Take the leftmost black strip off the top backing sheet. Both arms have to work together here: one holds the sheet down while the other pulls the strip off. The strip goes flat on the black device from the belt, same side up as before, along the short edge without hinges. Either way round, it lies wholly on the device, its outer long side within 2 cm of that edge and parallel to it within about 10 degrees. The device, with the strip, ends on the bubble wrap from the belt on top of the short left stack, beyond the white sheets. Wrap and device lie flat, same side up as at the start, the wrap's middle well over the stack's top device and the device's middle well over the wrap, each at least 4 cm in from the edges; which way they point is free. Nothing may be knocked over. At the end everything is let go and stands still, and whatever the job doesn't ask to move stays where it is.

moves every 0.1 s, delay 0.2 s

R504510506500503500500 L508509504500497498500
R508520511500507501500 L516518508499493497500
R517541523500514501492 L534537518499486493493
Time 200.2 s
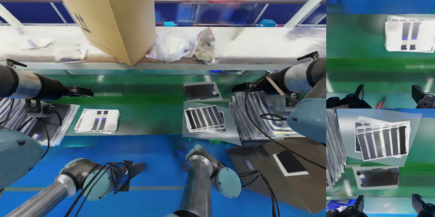C561 R588585324501586551400503498087 L404589320498588548400499498087

R524560533501521502492 L550554525498479491493
R529574541501526502487 L562567532498475488488
R532583546501529503487 L570575535497471487488
R534588549501530503487 L574579536497470486487
R534590550501531503489 L575581537497469486490
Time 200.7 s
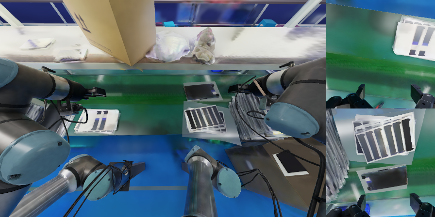C561 R595600333509586550401501516079 L417602327497589546402507480080

R535592550501531503488 L576582537497469486488
R534592550501531502489 L576583537497469486490
R534592549501531502488 L576583537497469485488
R534592549501531502489 L576583536497469485490
R535592549501532503487 L576583536497468485488
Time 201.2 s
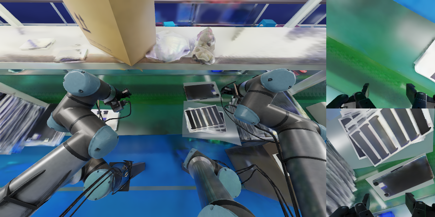C561 R606627348522586545412498547065 L439626338496591542416520450068

R535592549501532503489 L576584536497468485490
R536591552501532503487 L577584537497468485487
R538587556501533503489 L577584537497468486490
R540582562501532501492 L577581541497468485487
R541576567501531499493 L577578545497468485490
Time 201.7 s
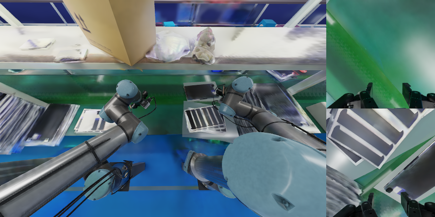C561 R617655363533587536432495573052 L462651349497593537441529425056

R544567574500530497500 L576572553494468487492
R545559580499530496500 L575567560490469488494
R546552585499529496500 L573558569487469490500
R546546587498529495500 L571551577484470491500
R541538584498526495500 L568544582482471493500
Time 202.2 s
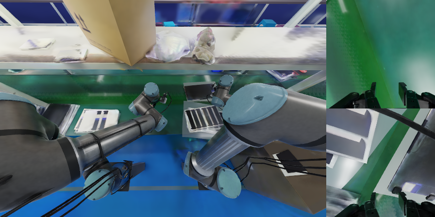C561 R630675384545586524458497591045 L486673364499595531473529408046

R536531579498524495500 L566539586481472493500
R527523566499519496500 L560530581481475495500
R520517554499515497500 L555524576481479496500
R513511536499510498500 L544516563484484498500
R507507522499506499500 L535511551486488499500
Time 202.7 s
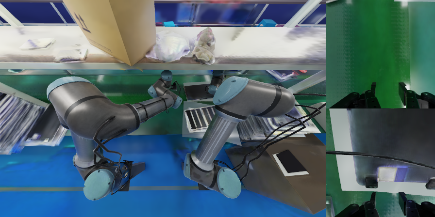C561 R642685407553584510482500598045 L506684389499599512502512401045

R504504512500503499500 L522507534490492499500
R502502506 L513505520494495500500
R501501503 L507503510497497500500
L503502505
L501502502
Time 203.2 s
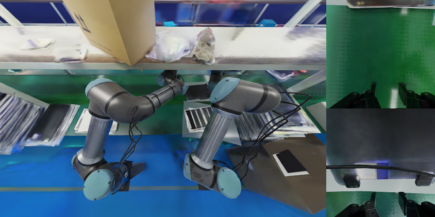C561 R644687412554584507487500599045 L515687401500600501512501401045

hold
hold
hold
hold
hold
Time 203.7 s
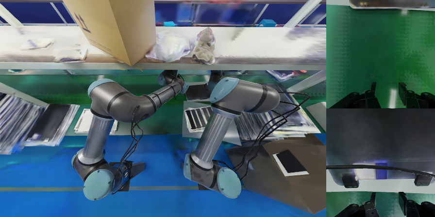C561 R644687413554584507487500599045 L515687401500600500513500401045

hold
R500505499
R500510498
R500511499
R500512499
R500510499
R500508499
R500506499
R500504500
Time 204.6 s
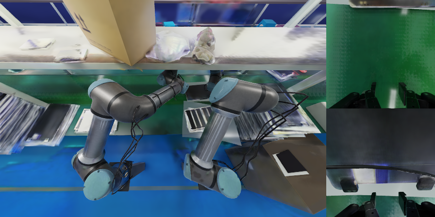C561 R644690412554584507487500599045 L515687401500600500513500401045

R500503500
hold
hold
hold
R501501500
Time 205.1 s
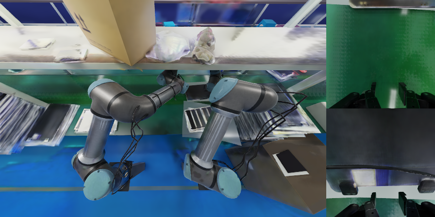C561 R644691412554584507487500599045 L515687401500600500513500401045

R501502500
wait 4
R500502499
R500503499
R500503499
R500503499
R500503499
R500503499
R500503499
R500503499
R500503499
R500503499
R500503499
R500503499
R500503499
R500503499
R500503499
R500500499
R500497499
R498497499
R496497498
R494498498
R492498498
R487498498
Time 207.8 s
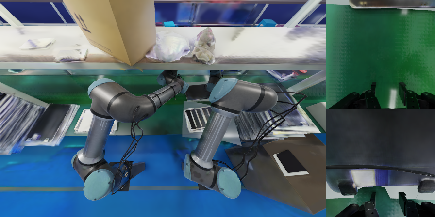C561 R644691412554584507487500599045 L515687401500600500513500401045

R484499499
R481499499
R479499499
R478499499
R477499499
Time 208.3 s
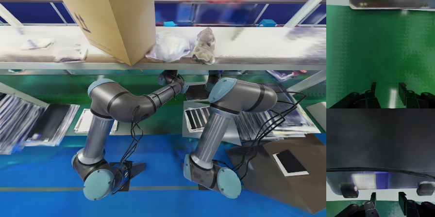C561 R640690412554584507487500599045 L515687401500600500513500401045

R482499499
R487499499
R491499499
R494499499
R496499500
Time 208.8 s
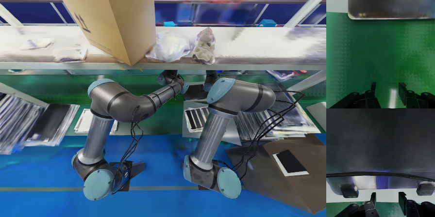C561 R636690412554584507487500599045 L515687401500600500513500401045

R497499500
R497499500
R498499500
R498499500
R498499500
R498499500
R498499500
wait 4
R493499500
R487498499
R477498499
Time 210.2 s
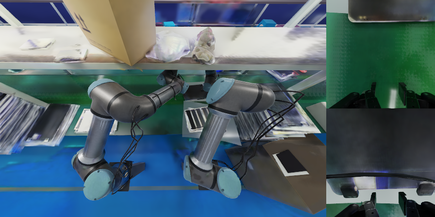C561 R634690412554584507487500599045 L515687401500600500513500401045

R468499499
R460499499
R455499499
R451500499
R450500499
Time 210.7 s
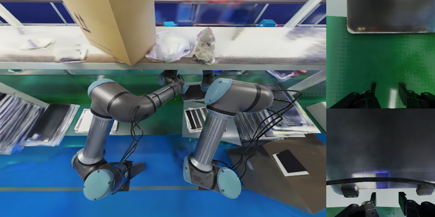C561 R626690412554584507487500599045 L515687401500600500513500401045

R450500499
R450500499
R456500499
R463500499
R475500499499500505500
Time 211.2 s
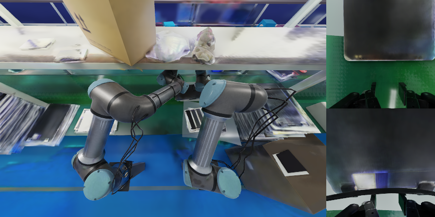C561 R611690412554584507487500599045 L515687401500600500513500401045

R485499500498500511500
R493498500497500522500
R498496501495500531500
R501494501495500538500
R503491501494500542500
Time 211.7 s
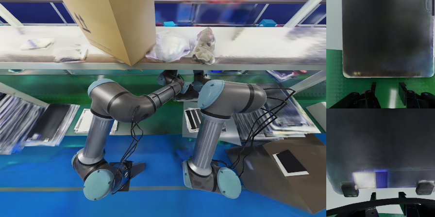C561 R605690412544590505487501599045 L515687401500600500513500401045

R503490501495500538500
R504491501496500533500
R503492501498501523500
R503494501499501514500
R503497501499501508500
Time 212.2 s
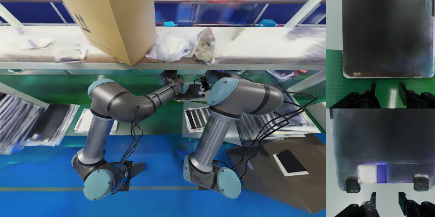C561 R605688412507600500487501599045 L515687401500600500513500401045

R503499501500500504500
R503500501
R503501501
R502501501
hold
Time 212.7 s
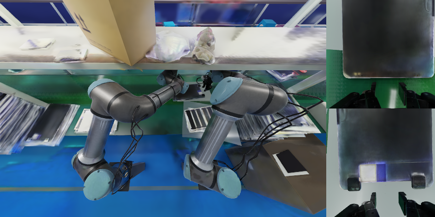C561 R605687412500600500487500599045 L515687401500600500513500401045

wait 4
R499505500 L499507498
R499510501 L498515495500499500500
R498513501 L498518495
R498514500 L498519496
R498512499 L499515497
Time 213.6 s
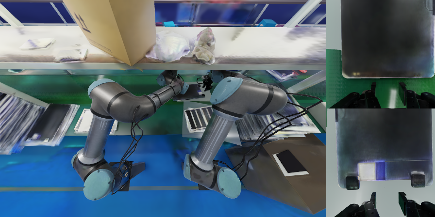C561 R606689412500600500487500599045 L514689401500600500513500401045

R499509499 L500512499
R499507499 L500509499
R499506499 L500507500
R499504499 L501504500
R499503499 L500504499
